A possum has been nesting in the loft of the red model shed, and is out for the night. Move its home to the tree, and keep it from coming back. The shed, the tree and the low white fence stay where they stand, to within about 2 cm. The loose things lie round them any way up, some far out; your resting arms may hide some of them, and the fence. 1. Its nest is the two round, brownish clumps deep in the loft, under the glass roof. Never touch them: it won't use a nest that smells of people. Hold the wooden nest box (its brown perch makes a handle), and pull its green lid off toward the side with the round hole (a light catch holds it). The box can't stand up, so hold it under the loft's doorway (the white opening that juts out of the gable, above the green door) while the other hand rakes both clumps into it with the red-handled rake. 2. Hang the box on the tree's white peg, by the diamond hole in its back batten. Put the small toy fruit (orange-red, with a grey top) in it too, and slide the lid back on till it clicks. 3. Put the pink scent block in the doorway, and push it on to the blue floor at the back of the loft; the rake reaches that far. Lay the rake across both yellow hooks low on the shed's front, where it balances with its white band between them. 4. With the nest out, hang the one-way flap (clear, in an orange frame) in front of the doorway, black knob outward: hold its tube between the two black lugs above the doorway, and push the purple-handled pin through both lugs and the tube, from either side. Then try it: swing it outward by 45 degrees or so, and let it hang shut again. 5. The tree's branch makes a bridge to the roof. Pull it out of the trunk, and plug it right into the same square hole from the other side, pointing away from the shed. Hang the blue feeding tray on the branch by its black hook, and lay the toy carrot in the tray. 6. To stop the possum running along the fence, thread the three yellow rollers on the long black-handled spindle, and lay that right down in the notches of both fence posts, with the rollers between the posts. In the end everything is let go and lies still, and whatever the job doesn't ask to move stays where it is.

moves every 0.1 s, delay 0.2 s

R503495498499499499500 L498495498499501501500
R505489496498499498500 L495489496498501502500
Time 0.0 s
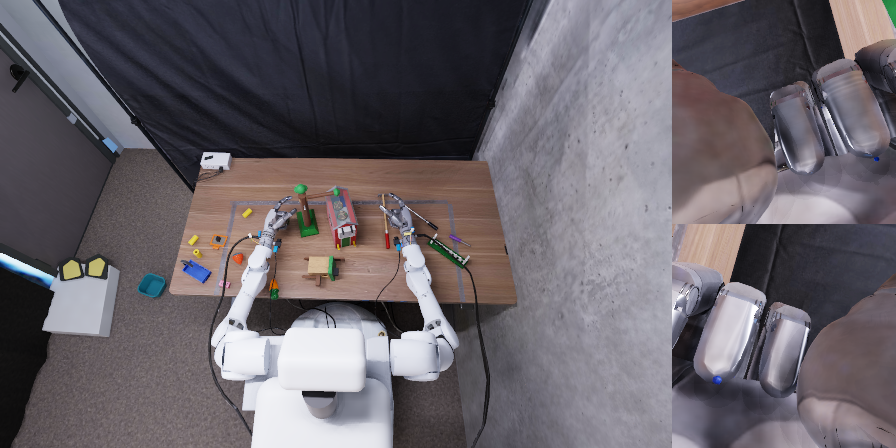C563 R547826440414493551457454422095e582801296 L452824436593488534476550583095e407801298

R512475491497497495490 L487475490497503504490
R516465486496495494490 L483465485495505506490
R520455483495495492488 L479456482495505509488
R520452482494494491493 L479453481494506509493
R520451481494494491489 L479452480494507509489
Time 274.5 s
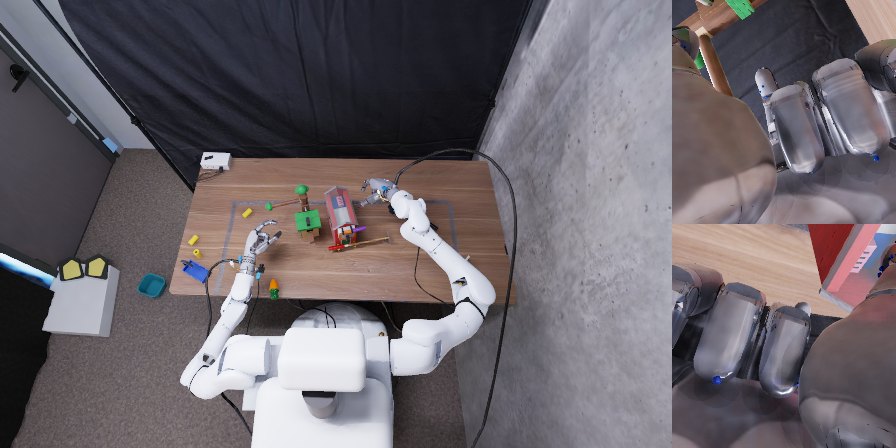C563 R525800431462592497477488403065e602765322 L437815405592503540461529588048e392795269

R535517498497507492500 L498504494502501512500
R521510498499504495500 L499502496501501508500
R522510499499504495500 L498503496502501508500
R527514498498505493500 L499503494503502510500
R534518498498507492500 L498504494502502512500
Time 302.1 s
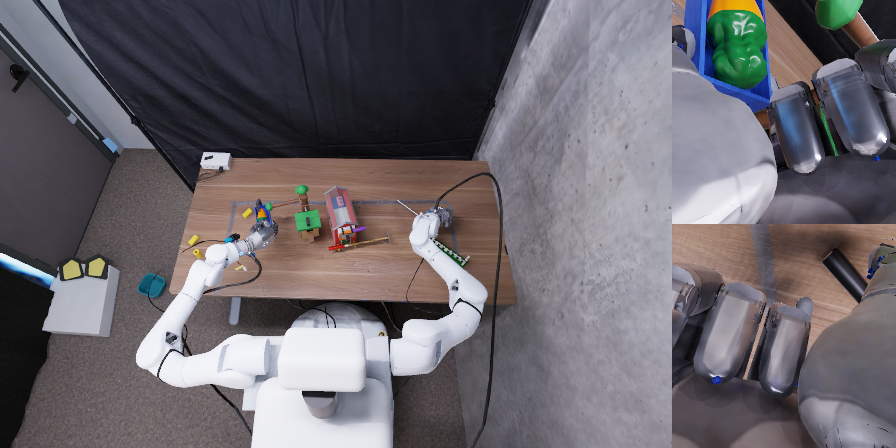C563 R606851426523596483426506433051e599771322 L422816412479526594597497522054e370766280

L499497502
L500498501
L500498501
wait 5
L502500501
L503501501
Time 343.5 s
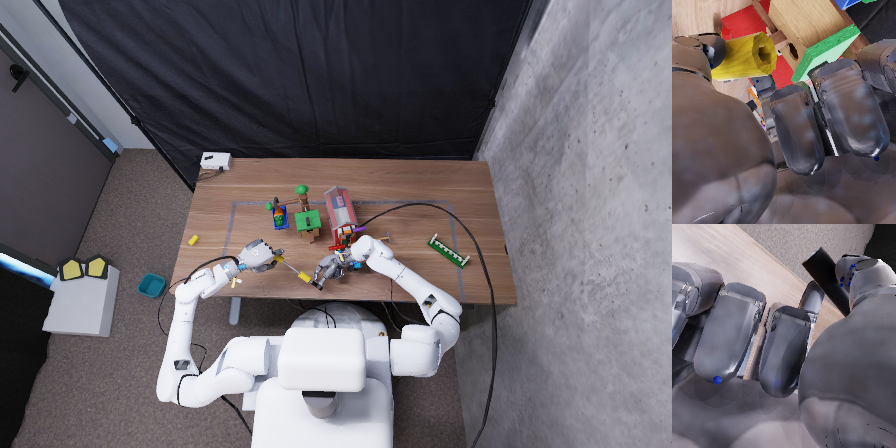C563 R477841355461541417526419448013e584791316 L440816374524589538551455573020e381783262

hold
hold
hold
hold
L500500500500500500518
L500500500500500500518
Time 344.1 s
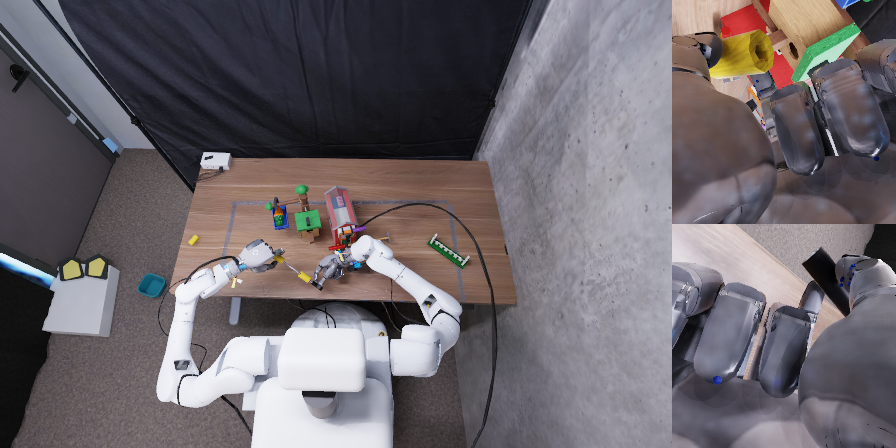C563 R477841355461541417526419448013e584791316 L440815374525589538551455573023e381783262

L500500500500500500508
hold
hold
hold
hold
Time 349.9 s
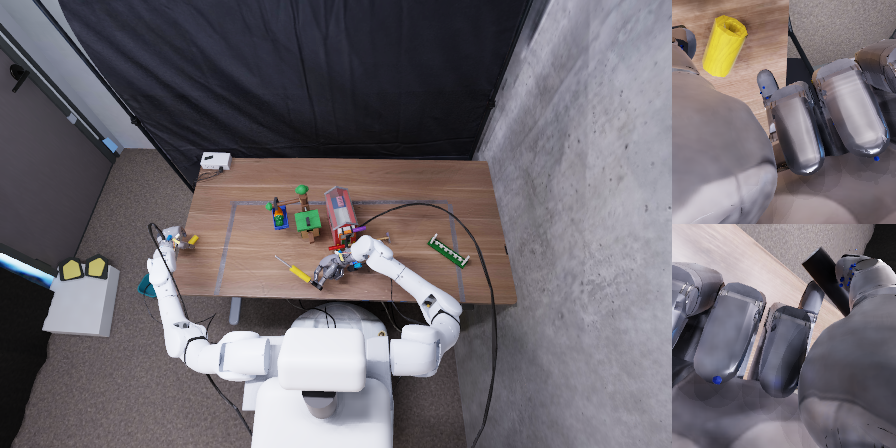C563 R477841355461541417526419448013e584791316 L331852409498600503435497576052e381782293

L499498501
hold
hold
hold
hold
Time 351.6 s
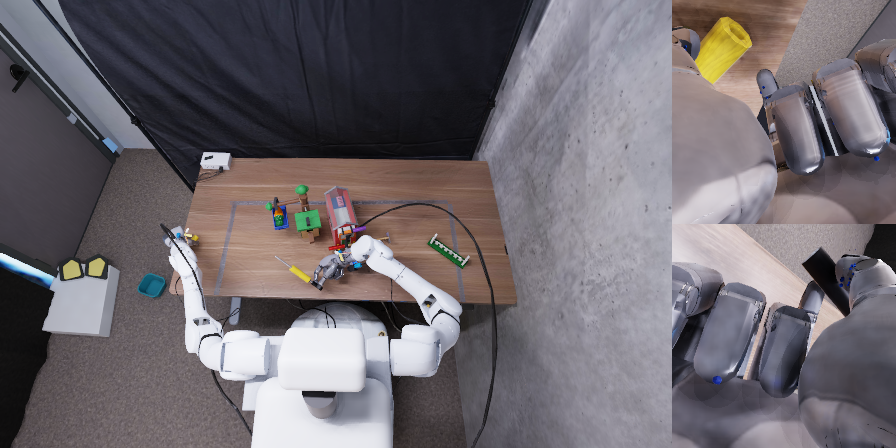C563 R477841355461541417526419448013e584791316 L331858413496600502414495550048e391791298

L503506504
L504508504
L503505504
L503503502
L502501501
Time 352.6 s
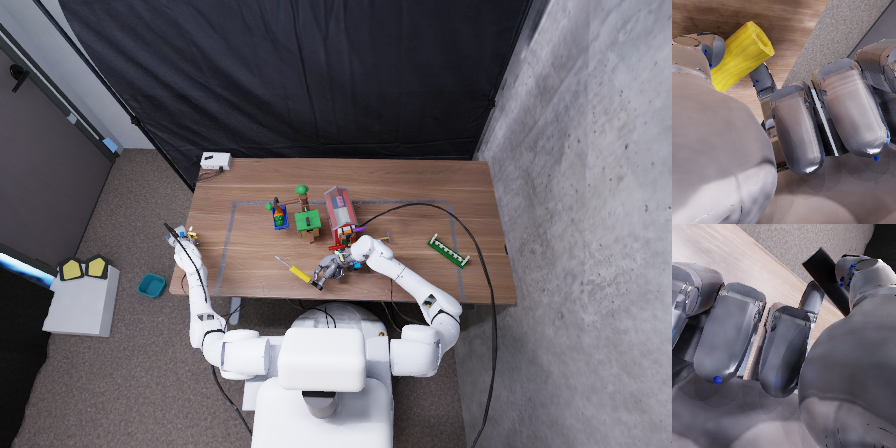C563 R477841355461541417526419448013e584791316 L333861415496600502412496548021e393791301

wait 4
L500494500
L500488500
L502475499501501501490
L503465497502502502490
L514466492504508504490
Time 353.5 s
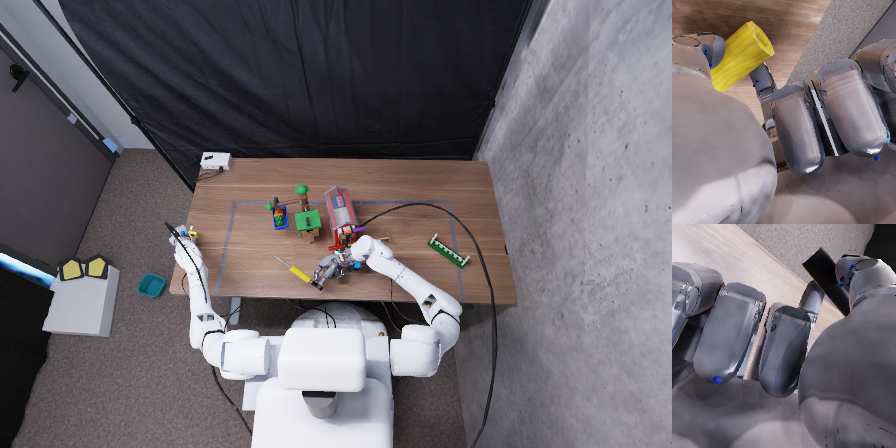C563 R477841355461541417526419448013e584791316 L334858416497600502413496548021e393792299

L525472486506513507490
L530481482506515507490
L529485481505514507490
L520488484504510506490
L521487485504511506490
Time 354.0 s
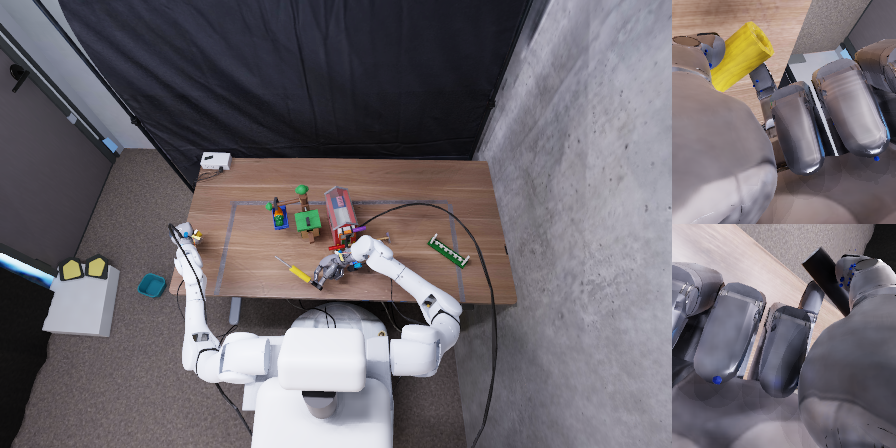C563 R477841355461541417526419448013e584791316 L345844412490599512423484562021e390793283

L525484485505513506490
L521486487504511505490
L521487486504510505490
L525483486505512506490
L522486488504511506490e493488475
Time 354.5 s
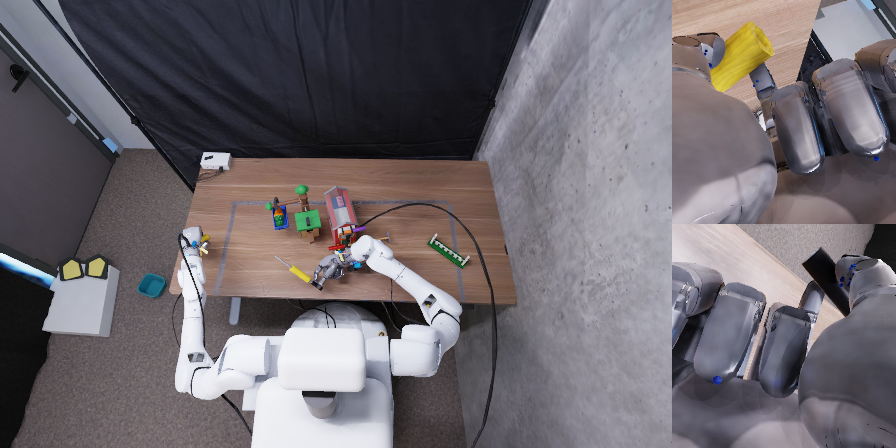C563 R477841355461541417526419448013e584791316 L356837406484596523439472574021e388792268

L521487487504511506490e492486476
L525484486505513506490
L523487487504511505490
L522487487504510506490
L526483487505512507490
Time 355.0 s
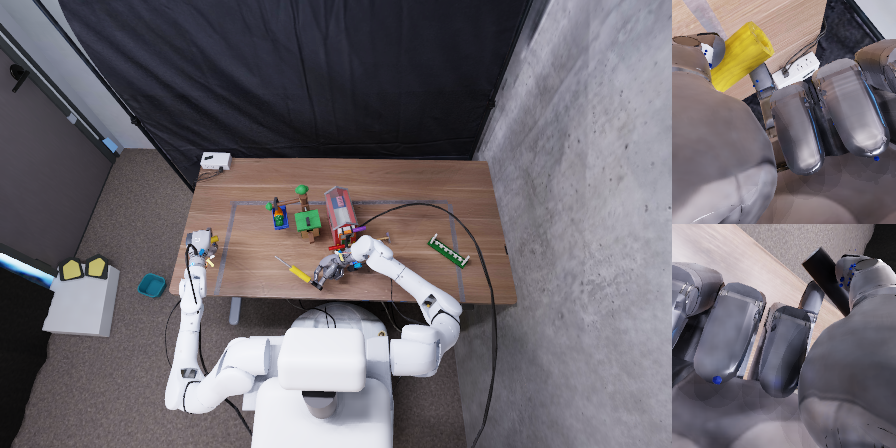C563 R477841355461541417526419448013e584791316 L369830400481592536458460581021e386787256

L523486489504511505490
L522486488504511505490
L525483487505513506490
L522486489504511505490
L521486488504511506490
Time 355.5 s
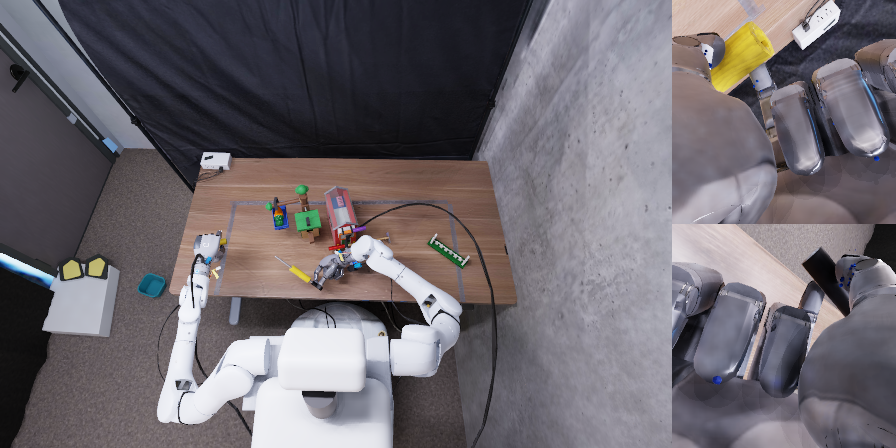C563 R477841355461541417526419448013e584791316 L381822395481586547478449584021e384782248

L526483488505512507490
L523485489505511505490
L523486489505511505490
L525484488505512507490
L523485490504511505490
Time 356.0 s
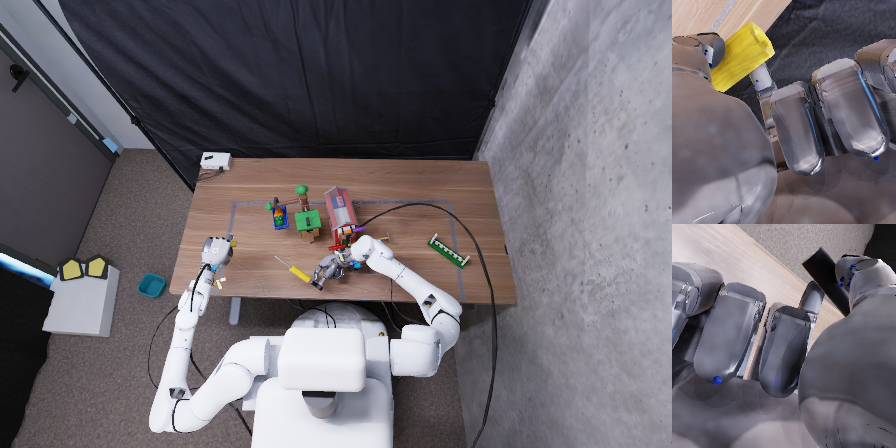C563 R477841355461541417526419448013e584791316 L392815389484580558500441581021e383777243

L523485489504511505490
L526483488505513506490
L524485490505511505490
L523485490505511506490
L527483488505513506490
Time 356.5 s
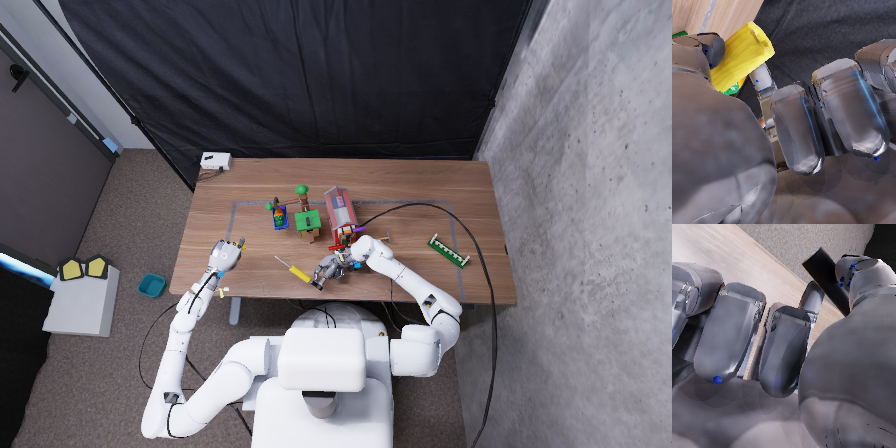C563 R477841355461541417526419448013e584791316 L405808383489573568522435573021e381772240

L524484490504511505490
L523485491504510505490
L524484490505511506490
L523485490505511505490
L513491494503506503490
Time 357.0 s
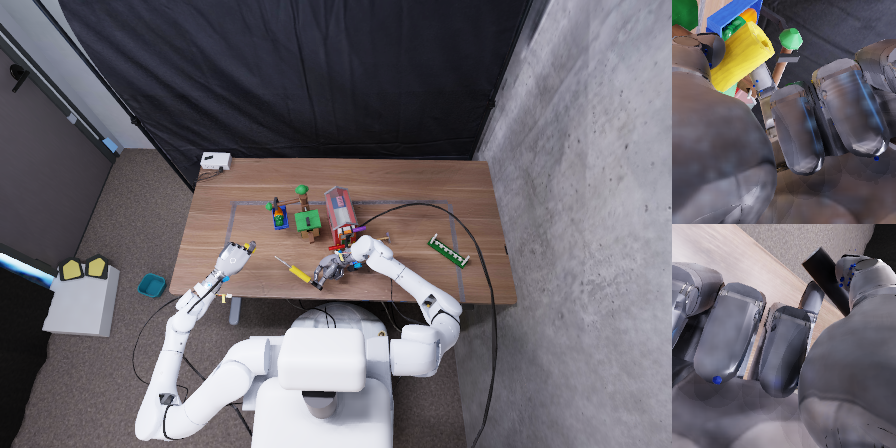C563 R477841355461541417526419448013e584791316 L416801378496566575541433562021e379768239

L511493496502505503490
L512492495502506503490
L513491495502506503490
L510493496502505502490
L509494497502504502490
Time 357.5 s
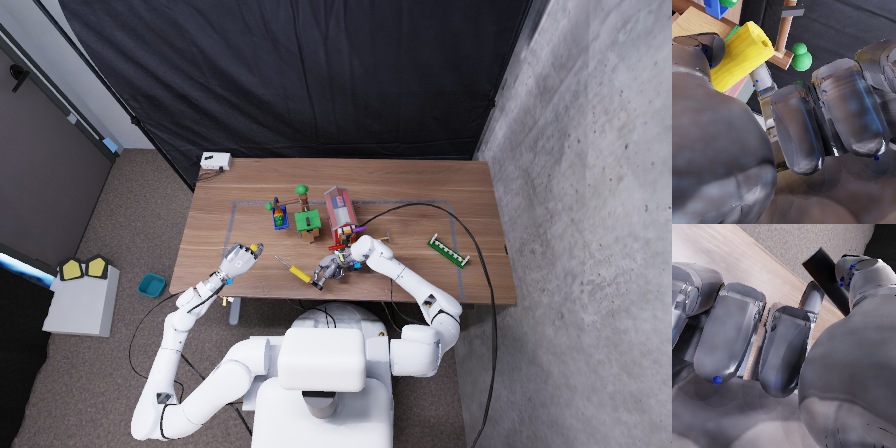C563 R477841355461541417526419448013e584791316 L423797375502563578551432553021e378766240

L507495497502503502490
L507494497502503502490
L507495497501503501490
L507495497501503501490
L505496498
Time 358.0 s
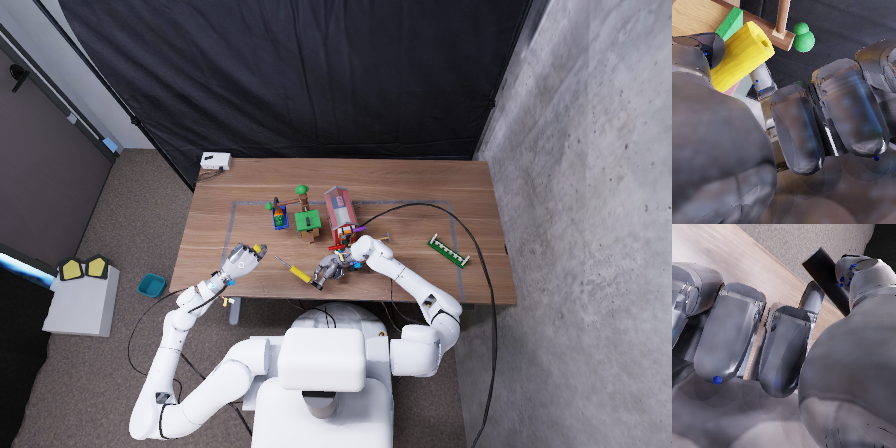C563 R477841355461541417526419448013e584791316 L427794373504560580556432548021e377765240

L503498499
L502499500
L502499500
L502499500
L502499500
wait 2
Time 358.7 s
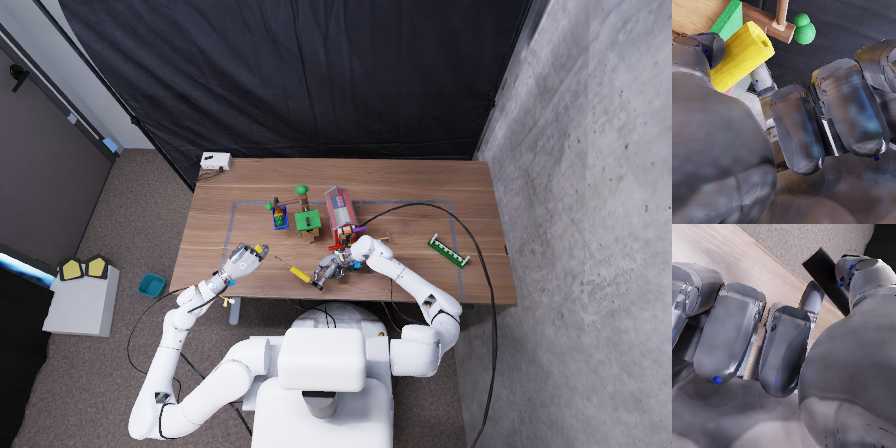C563 R477841355461541417526419448013e584791316 L428794373506560580557432546021e377765240

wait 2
L500502501
L500505502
L501512506
L501518508
L502522509
L502523510
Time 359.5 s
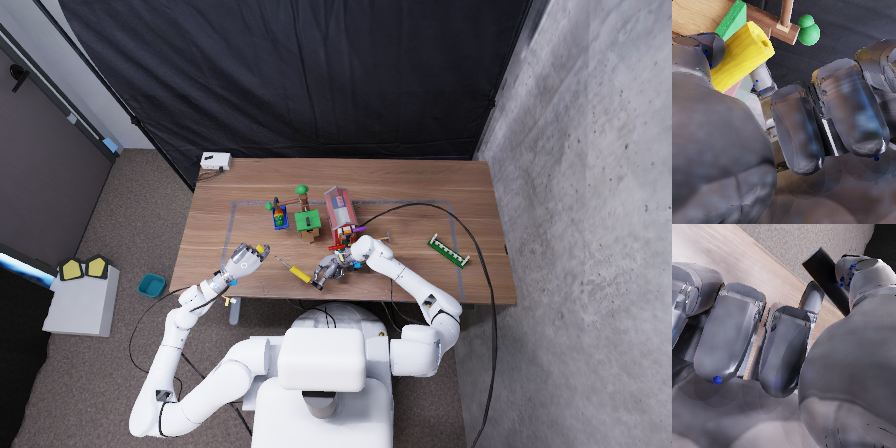C563 R477841355461541417526419448013e584791316 L429797374506560580558433546021e377765242

L503523510
L503521510
L502513506
L503510504
L504510503
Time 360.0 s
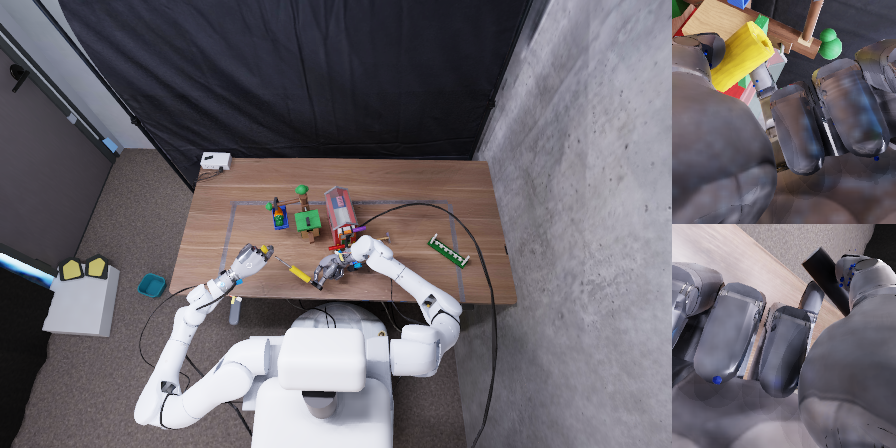C563 R477841355461541417526419448013e584791316 L430807378506560580558433546021e377769247

L505509500
L506506498
L506504497
L506504497
L505504497
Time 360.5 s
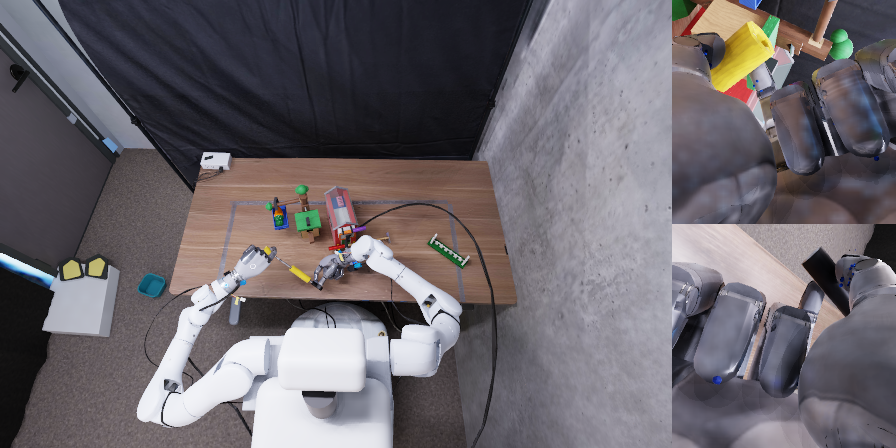C563 R477841355461541417526419448013e584791316 L432811379506560580558433546021e377771248

L505505497
L505505496
L506505496
L504503497
L501501499
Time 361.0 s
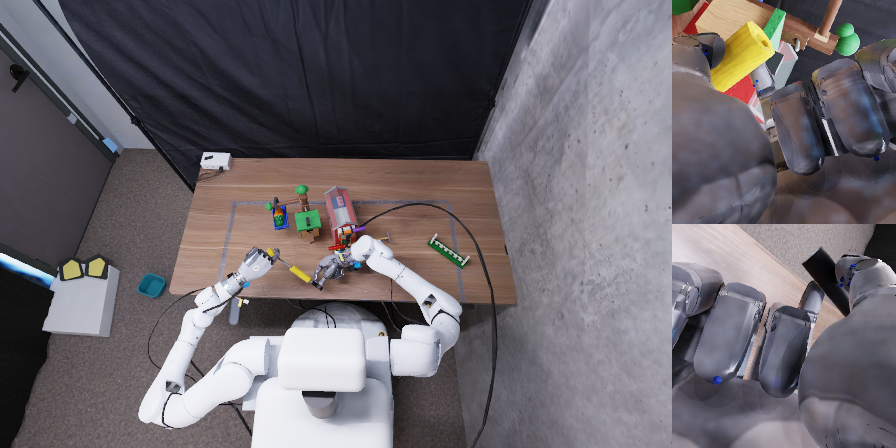C563 R477841355461541417526419448013e584791316 L435813377506559580558432546021e378772247

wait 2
L501502499
L502503499
L505505497
L507505496
L510507495
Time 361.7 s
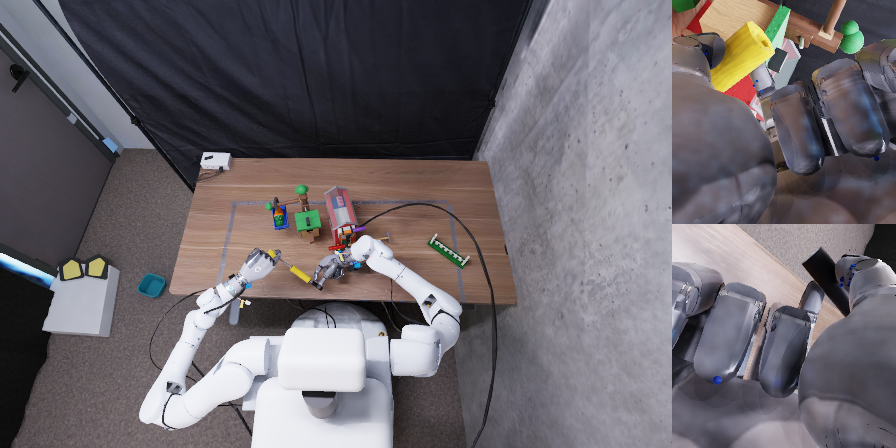C563 R477841355461541417526419448013e584791316 L436814377506560580558433546021e378772246

L510508494
L507505496
L502502498
hold
hold
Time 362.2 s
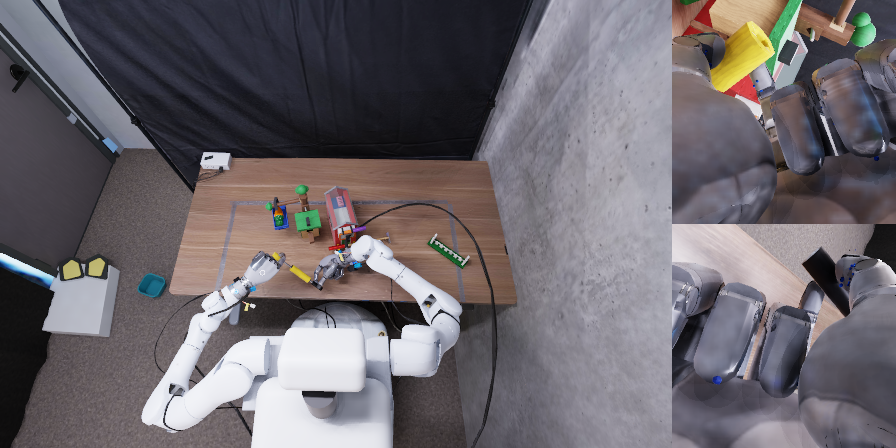C563 R477841355461541417526419448013e584791316 L440816375506560580558433546021e380773245

hold
L500500500501500500514
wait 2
L500501500500500500493
L500501500500500500491
hold
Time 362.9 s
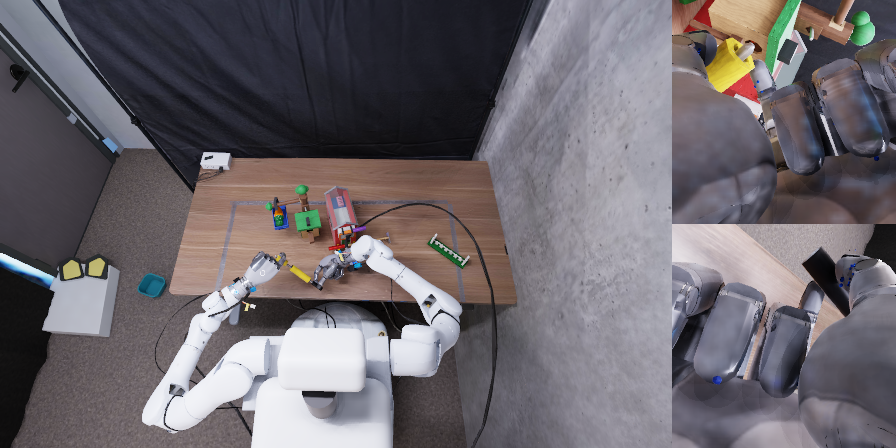C563 R477841355461541417526419448013e584791316 L440816374506559580558432546028e380774245

hold
hold
hold
L500499501500500500519
L500499500500500500519
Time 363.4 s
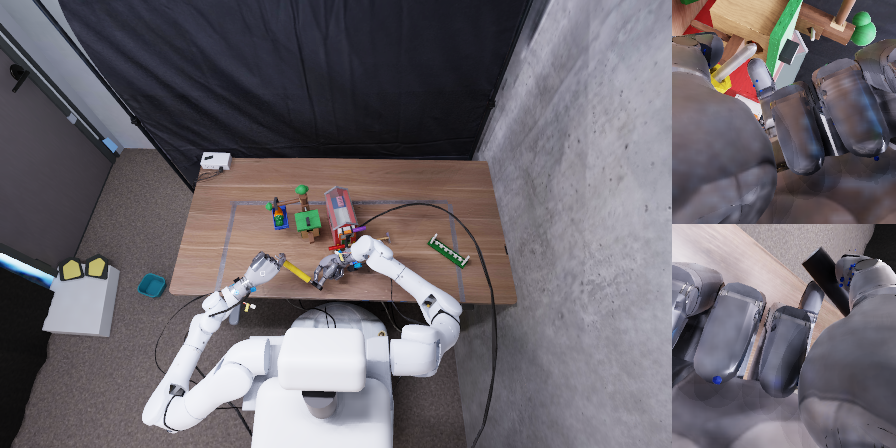C563 R477841355461541417526419448013e584791316 L440816374506559580558432546022e380774245

L500500500500501500508
hold
hold
hold
hold
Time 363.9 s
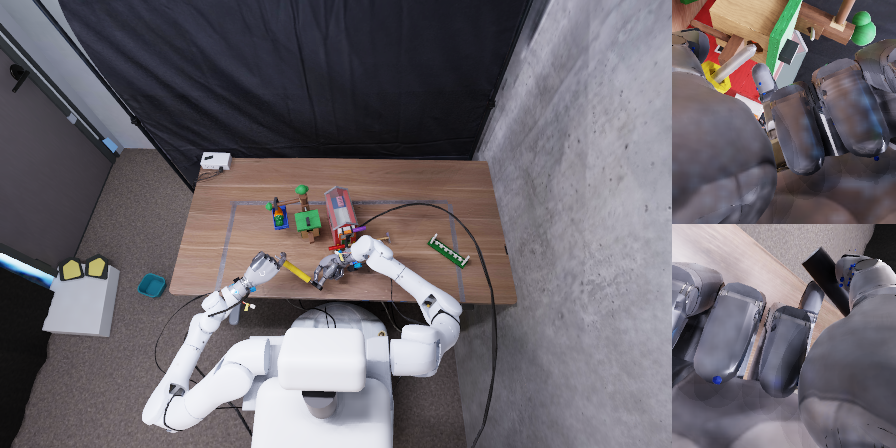C563 R477841355461541417526419448013e584791316 L440816374506559580558432545037e380774245

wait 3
L497498502
L494496503
L486491507
L481487510
Re501496504 L474484513499499499507
Re502496504 L472482514498499498507
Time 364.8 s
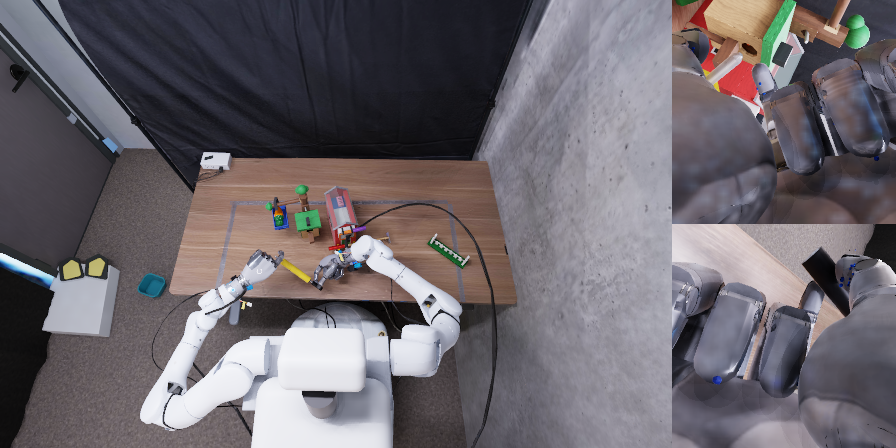C563 R477841355461541417526419448013e584790316 L436814376507560580558432545037e378772247

R508499503501501499490 L469481514497499495506
R513497503502502499490 L468481513496499493500
R512498502502502499490 L474487510497499495500
R520496503504504498490 L476487510496499494500
R530493504505507498490 L475486509494499491500
